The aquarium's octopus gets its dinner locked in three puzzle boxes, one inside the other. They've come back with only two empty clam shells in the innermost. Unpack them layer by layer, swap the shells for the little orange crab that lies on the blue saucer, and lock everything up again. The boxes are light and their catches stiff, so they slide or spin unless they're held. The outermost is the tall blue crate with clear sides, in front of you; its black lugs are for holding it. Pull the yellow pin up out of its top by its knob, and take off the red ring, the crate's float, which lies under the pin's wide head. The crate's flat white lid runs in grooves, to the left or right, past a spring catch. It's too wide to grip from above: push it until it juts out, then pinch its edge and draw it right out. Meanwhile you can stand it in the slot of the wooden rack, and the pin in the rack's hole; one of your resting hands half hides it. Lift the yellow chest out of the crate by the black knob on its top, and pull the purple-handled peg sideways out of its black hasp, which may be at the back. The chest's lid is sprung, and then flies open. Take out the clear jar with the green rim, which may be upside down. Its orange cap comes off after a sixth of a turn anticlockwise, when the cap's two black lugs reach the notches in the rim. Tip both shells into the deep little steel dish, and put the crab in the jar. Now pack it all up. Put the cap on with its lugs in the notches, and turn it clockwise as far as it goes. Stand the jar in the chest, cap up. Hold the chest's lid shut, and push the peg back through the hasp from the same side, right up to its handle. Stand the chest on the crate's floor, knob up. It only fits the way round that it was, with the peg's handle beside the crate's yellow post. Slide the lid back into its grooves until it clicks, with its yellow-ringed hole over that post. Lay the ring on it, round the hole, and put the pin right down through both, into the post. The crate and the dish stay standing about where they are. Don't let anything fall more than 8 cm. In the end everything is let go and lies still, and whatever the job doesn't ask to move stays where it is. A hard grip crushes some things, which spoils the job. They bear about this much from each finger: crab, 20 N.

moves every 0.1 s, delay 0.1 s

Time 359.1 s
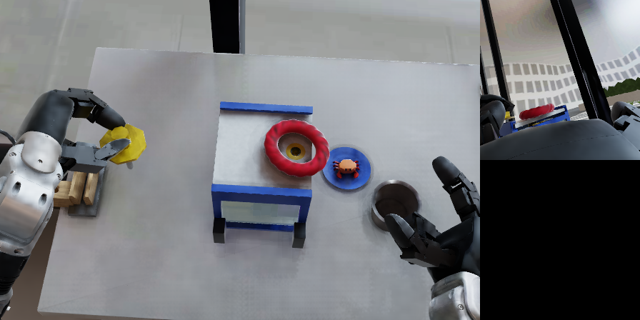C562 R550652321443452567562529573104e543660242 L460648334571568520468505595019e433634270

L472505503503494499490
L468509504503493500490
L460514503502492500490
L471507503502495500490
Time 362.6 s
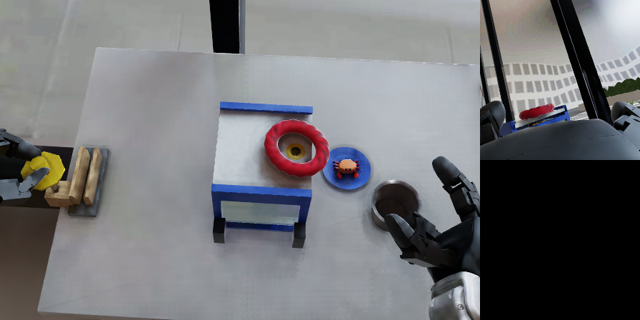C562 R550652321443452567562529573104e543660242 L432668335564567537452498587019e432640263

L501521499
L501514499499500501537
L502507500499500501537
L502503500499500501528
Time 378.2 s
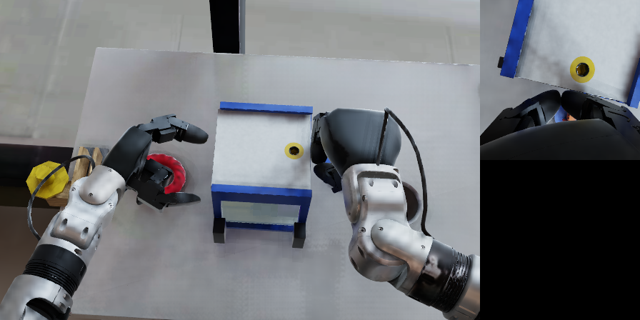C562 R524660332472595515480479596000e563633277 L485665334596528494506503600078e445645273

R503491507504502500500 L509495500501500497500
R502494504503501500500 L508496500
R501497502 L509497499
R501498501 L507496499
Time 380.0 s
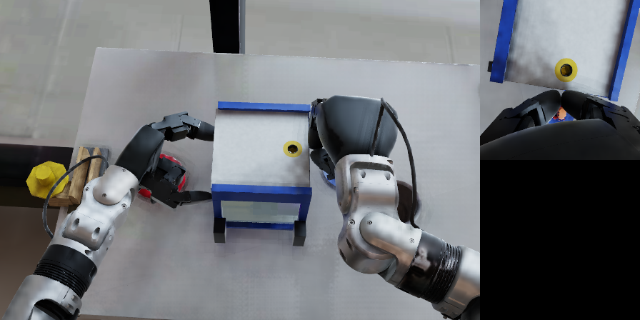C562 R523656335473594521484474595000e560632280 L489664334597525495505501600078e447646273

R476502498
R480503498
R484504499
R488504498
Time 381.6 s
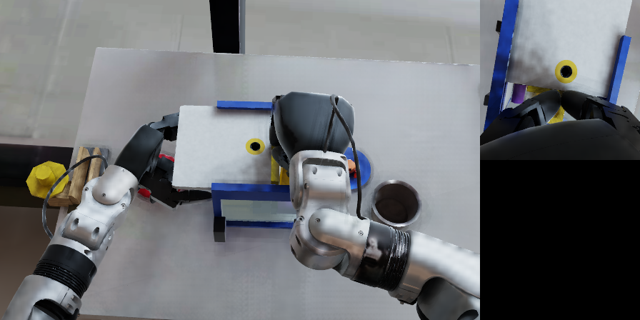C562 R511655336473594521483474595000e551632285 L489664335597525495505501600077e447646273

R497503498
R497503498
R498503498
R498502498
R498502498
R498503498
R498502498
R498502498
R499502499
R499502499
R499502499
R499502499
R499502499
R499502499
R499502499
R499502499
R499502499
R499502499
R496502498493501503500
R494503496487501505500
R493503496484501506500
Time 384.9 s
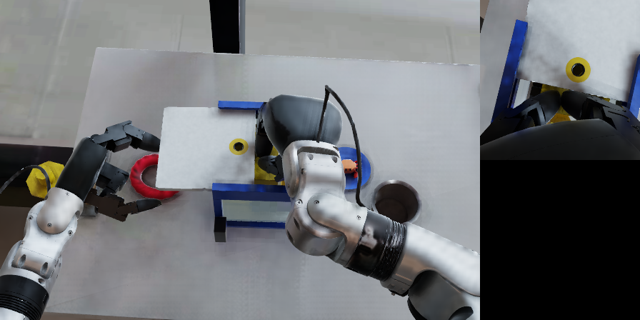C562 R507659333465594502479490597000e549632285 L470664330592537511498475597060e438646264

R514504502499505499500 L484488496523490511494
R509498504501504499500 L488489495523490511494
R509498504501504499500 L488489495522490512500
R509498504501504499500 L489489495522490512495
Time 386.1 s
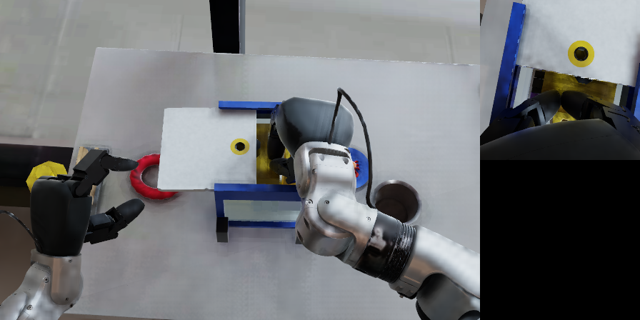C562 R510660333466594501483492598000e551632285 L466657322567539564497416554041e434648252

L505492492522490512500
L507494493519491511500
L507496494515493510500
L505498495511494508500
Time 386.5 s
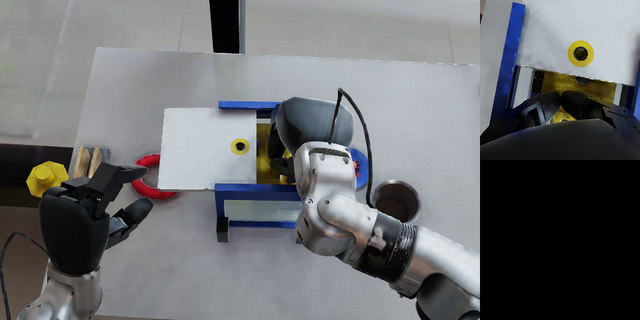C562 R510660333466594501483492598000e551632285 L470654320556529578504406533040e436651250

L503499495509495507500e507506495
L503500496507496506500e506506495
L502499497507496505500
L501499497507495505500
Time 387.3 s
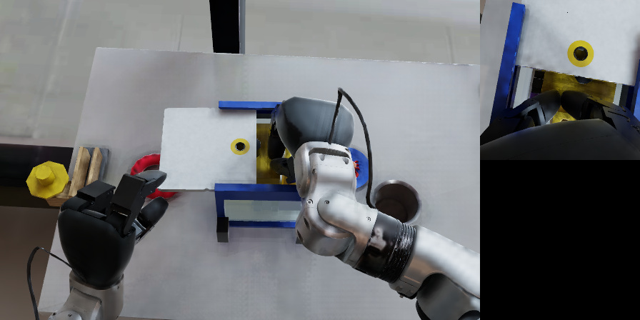C562 R510660333466594502483492598000e551632285 L475652319548521585511402518040e440654248

L496502498
L496502498
L496503498
L497502499
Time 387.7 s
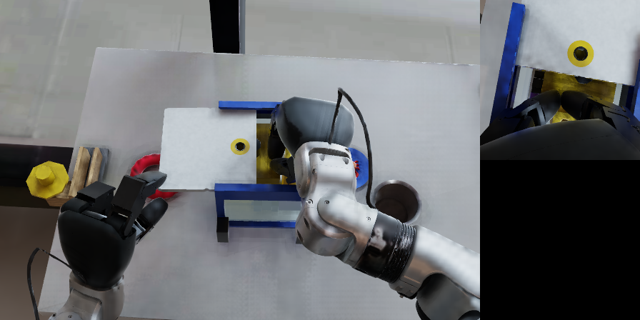C562 R510660333466594502483492598000e551632285 L474652318547521585512402518040e440654248

L498501500
hold
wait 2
L500502501501496499500
L502503501503492498500
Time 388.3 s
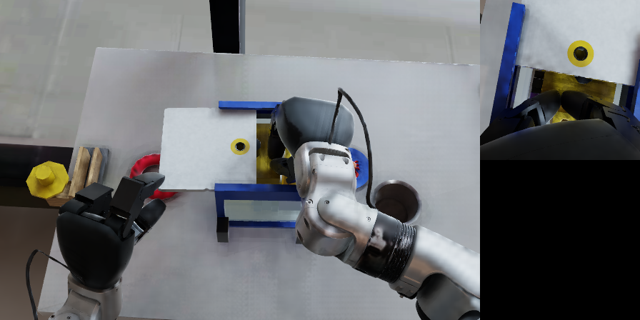C562 R510660333466594502483492598000e551632285 L474653318546521586512402518040e441654248

L503503502503490497500
L503503502503491498500
L505503507502494499500
L507504512
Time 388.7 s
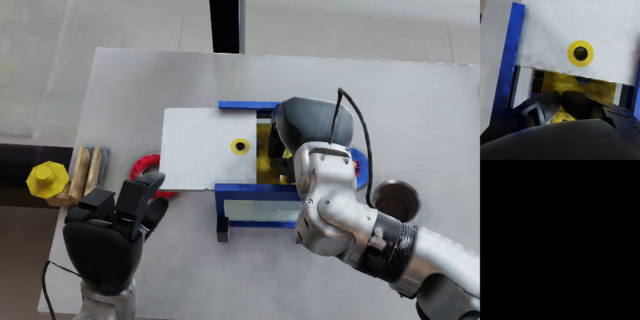C562 R510660333466594502483492598000e551632285 L475654319536516592507401515040e445656249

L508504516
L508504516
L509504516
L510504516
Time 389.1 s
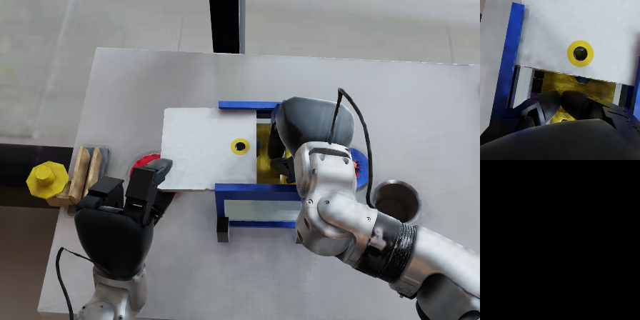C562 R510660333466594502483492598000e551632285 L477655325535516592507401514040e448657253

L507503510499501499463
L504502504499501499463
L503500500500501499476
L503499500500501499494
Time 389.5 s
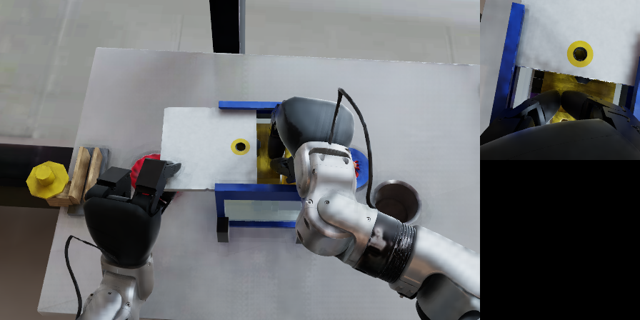C562 R510660333466594502483492598000e551632285 L478656328535517592508401515008e449657256

L503499500
L503499500
L503499500
L492499501
L480499501
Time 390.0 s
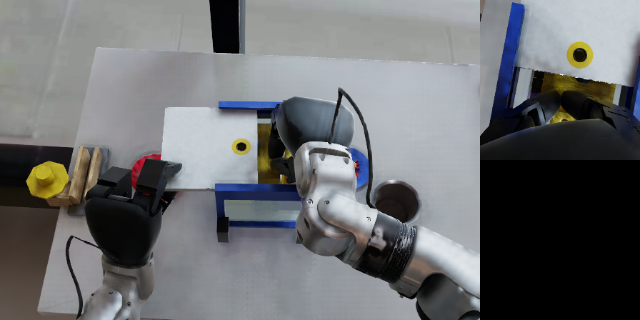C562 R511660333466594502483492598000e551632285 L478656328536517592507401515007e449657256

L470499502500501500498
L465500502
L465500502500500500498
L465500503
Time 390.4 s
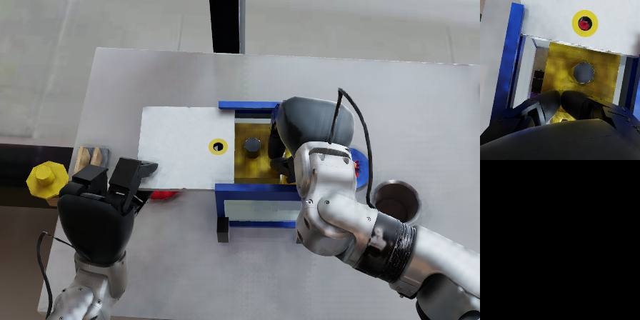C562 R510660333466594502483492598000e551632285 L470655328538516591508401514007e444654256

L472499503500499508498
L478498503500498515498
R499492500 L484495503502499520498
R498484500 L487495504503499522498e490492500
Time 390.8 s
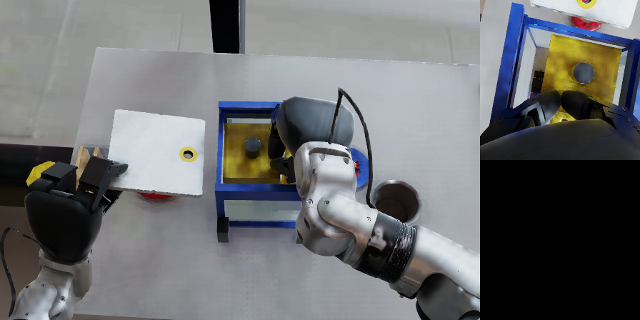C562 R511660333466594502483492598000e551632285 L461656328537522590519403516007e439651256

R499477500 L487495504503500524498e491492500
R498475499 L486494504503499524498
R509483501498501498514 L485493505503499525498
R518492503498502497507 L486492505503499524498
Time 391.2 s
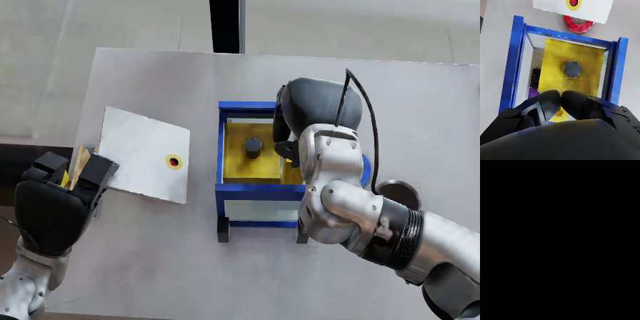C562 R512651335467594505485490598000e552627287 L458656329531531590546412514007e435648256

R528501506498503495511 L487493505503499521499
R532503508499503495511 L489495503502499519499
R532505509499503494509 L490495503502499517499
R530512510498503495514 L488494504503498519499
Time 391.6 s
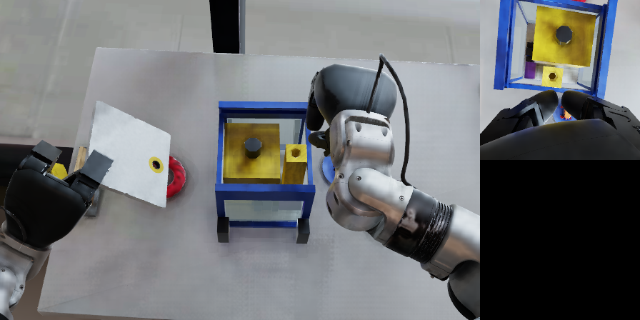C562 R523650338474596507491490599004e557624285 L454655330523537590567427513007e432644257

R528519511499503495513 L488494505503499520499
R519517508499502497511 L490494504503499515499
R512521508499501497516 L490494503503499514499
R509529509500501497514 L489494503503498515499
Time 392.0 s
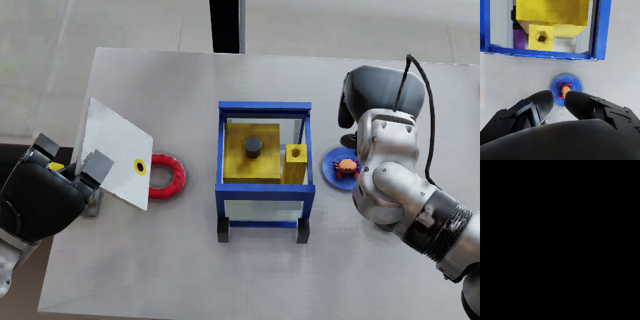C562 R533655341480598507494492599013e559626284 L452655330517540590581442511007e429640257

R508532509500501497511 L488492504503498516499
R507534509500501497515 L489492505503498516499
R506535510500501497513 L489492505503499516499
R505537509500501498511 L488493504503499516499
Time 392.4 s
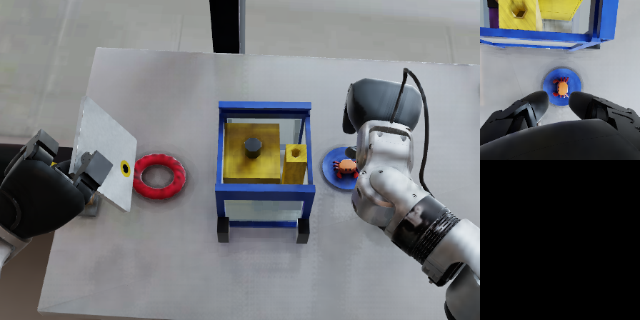C562 R535667345483598508496492600022e556630283 L450655331509542590590458510007e428637258

R504524506500500498508 L491494503503498510499
R503520505500500499510 L490493504503498512499
R502519504500500499509 L489491505503498514499
R500520503499500499508 L488492504503498515499
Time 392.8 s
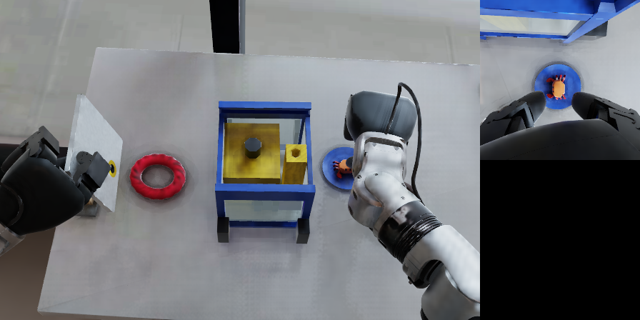C562 R537677347485598509498491600029e551634284 L447654331502542591596475509007e426634258

R501512502499500499506 L488493504503499517499
R500506501499499500505 L486492505503499521499
R498501500500498500505 L486492505503499520499
R495500500500498500505 L487494504503498518499
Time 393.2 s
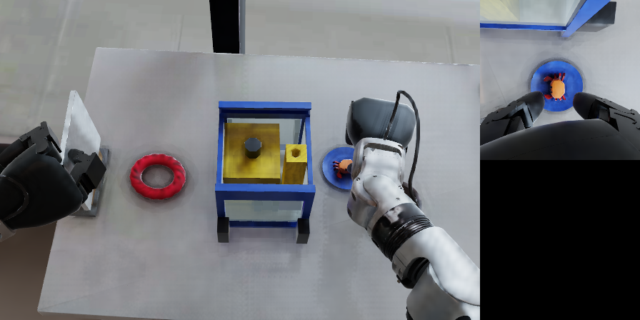C562 R538680348486599508499492600030e549635284 L445654332495541591599494508007e425631259

R496500500500499500505 L490498504503498511499
R496501500500499500505 L492499504503498506499
R497500500 L493500504504498502499
L494500504504498502499
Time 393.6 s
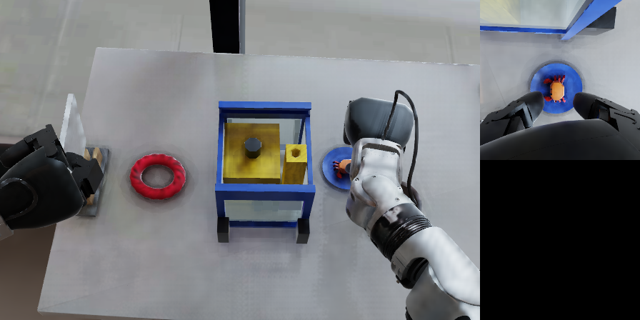C562 R538680348486599508498491600031e549635284 L443656332491541591600506507007e425630259

L494498503503498501499e499496502
L494496503502498501499e499494501
L494494503502498499499
L494493503503498499499
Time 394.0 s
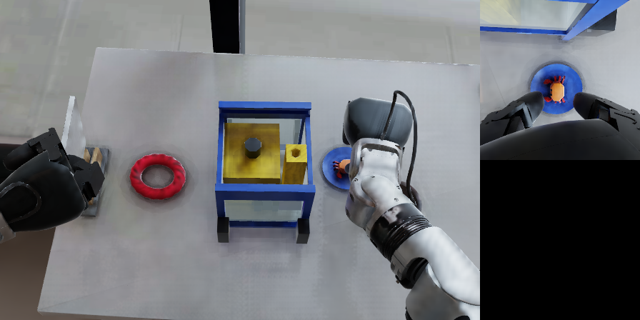C562 R537680348486599508498491600031e549635284 L443657332490540591599508507007e425630259

L494493503503498499499
L494493503503498499499
L495493503502498499499
L497494502
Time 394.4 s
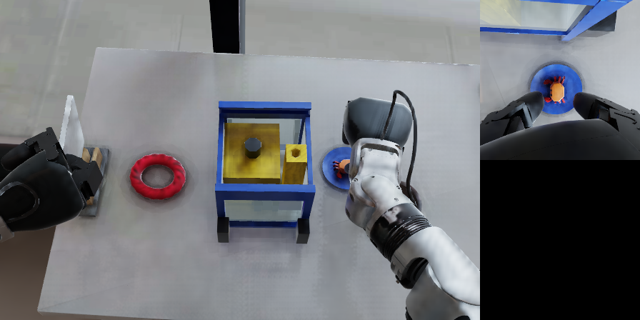C562 R537680348486599508497491600031e549635284 L442657332490539591599507508007e425630259

L498497501
L499498501
hold
hold
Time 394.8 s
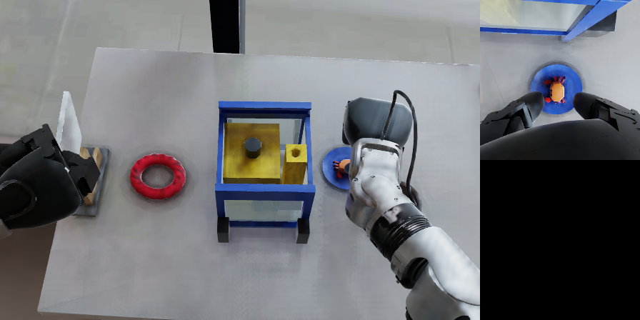C562 R537680348486599508498491600031e549636284 L442656333489538592599507509007e425630259

hold
R500506500 L500500500500502497499
R500512500500502500500 L499500499499505494499
R501516500 L500501499499506492499
R503517499 L501502499499505492499
R503518499 L502509500499503495499
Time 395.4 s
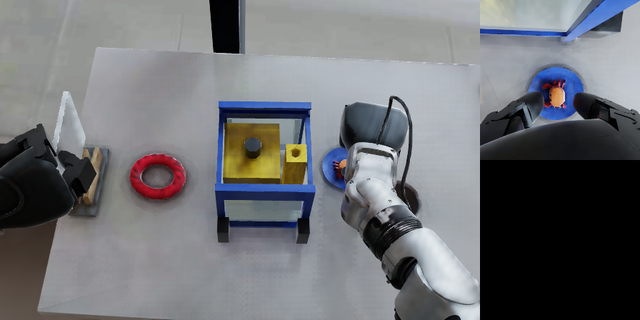C562 R537683348486599509499491600031e546636284 L441656333496539592600501504007e426630260

R502519498 L501516500500502497499
R502513498499501500493 L501521500
R503505499499501500493 L501525499
R501501500500500500486 L501518498499501502536
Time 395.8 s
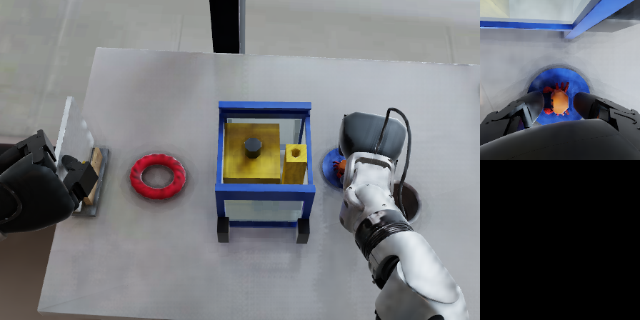C562 R537688348486599509499491600031e542638284 L442660333499538592600496503007e427633262

R500502499500500500487 L501511498499501502536
R500502499500500500492 L502506498498502501525
L502506497498502501517
R500502499 L503506497498502501512
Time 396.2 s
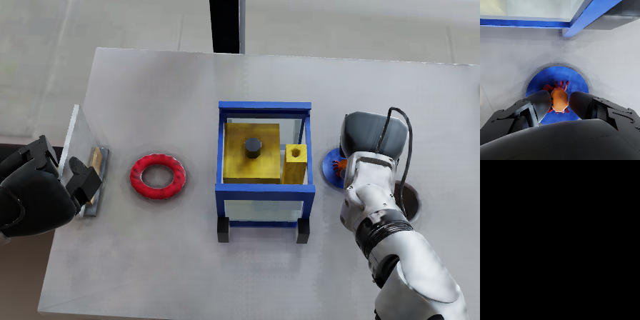C562 R538688348486599509500491600019e542637284 L441662333498538593600496504025e428635262

L503505498498502501509
L503504498498501500507
L502503499499501500505
L501501500500500500505
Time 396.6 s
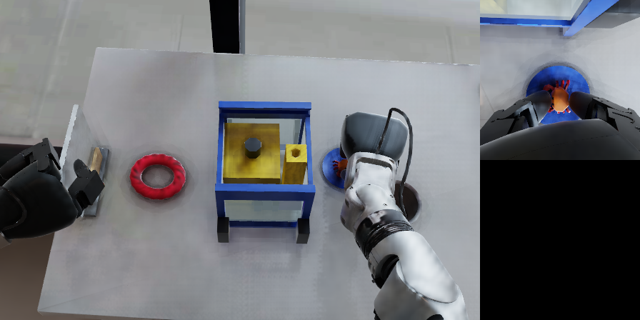C562 R538688348486599509500491600019e542637284 L442663333499539592600497502030e428635262

L500501500500500500505
R500500500500500500491 L499500500500500500505
R500500500500500500491
R500500500500500500495
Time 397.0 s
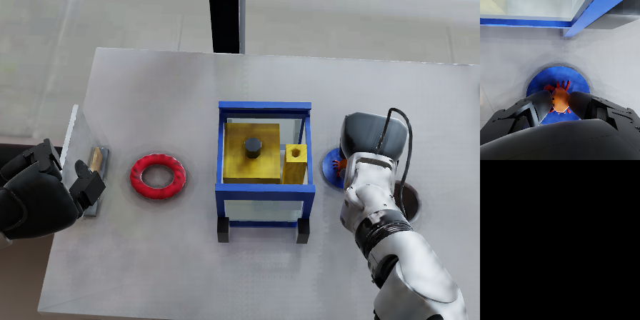C562 R538688348486599509500491600016e542637284 L442664333499539592600497502031e429635262

hold
hold
R500490500500500500504 L500495487
R500480500 L500490475
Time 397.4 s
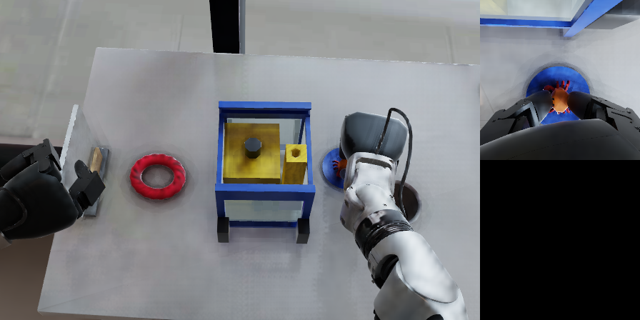C562 R538688348486599509500491600016e543637284 L442664332499540592600497502031e428634261

R499474498 L502480472500499498505
R498474497500498500500 L506472477500498496505
R506475489500495500500 L506467487495494494507
R513475481500491500500 L507464495490491492507
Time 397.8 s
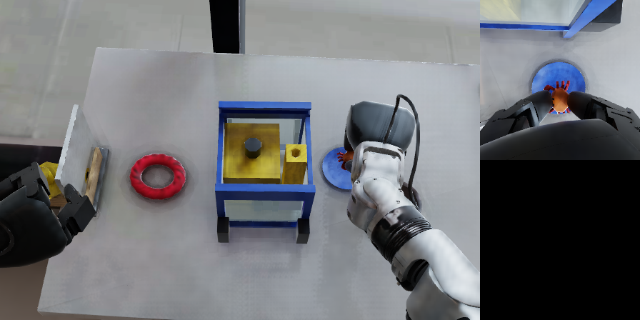C562 R539680346485599508499492600016e551636282 L441659322497544590600498504032e423628252

R514477473501487500500 L515471502487490490507e496475500
R507479469502483501500 L523482504485490490507
R499484480503487501500 L519494503489493493506
R492487479503486502500 L523501503488493494506
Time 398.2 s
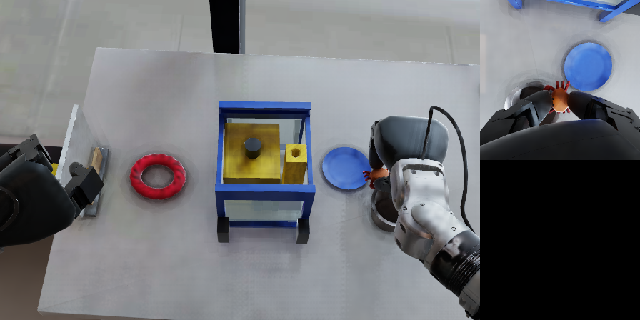C562 R546675335486599504483494598016e567632274 L447649323492557582598490517035e421621253

R490492472503484502500 L530501506487491494505
R495493474503486501500 L530500506488492494505
R489492475504484501500 L528502505487492494505
R489493472504483501500 L530502506486491494505
